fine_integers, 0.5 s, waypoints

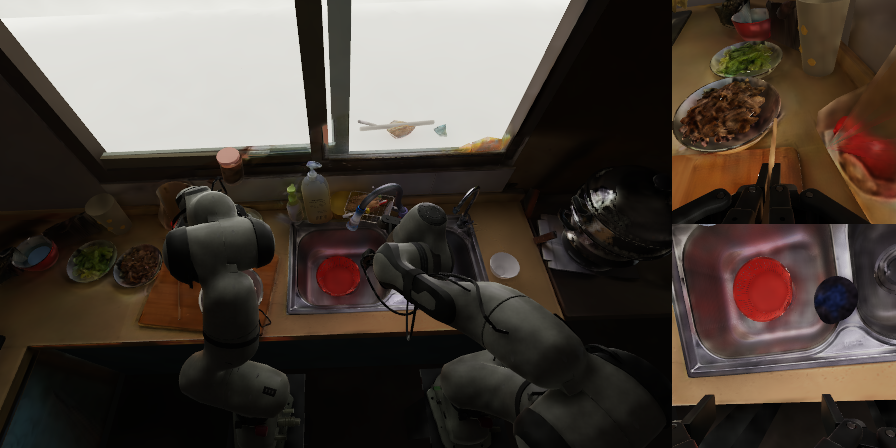R 324 -73 246, 7 24 -97, -15 -96 -25, 88. L 535 633 116, 11 81 -58, 98 -19 -7, 5. Camera -137 50 1235, 54 0 -84, -3 -100 -2
32404,-7323,24579,-28807,2309,-785,8767,53472,63264,11559,-18327,-14617,-8724,509

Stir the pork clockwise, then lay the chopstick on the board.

32639,-21280,28945,-29428,1729,-2587,8812,52451,63194,3294,-16514,-14292,-10319,28
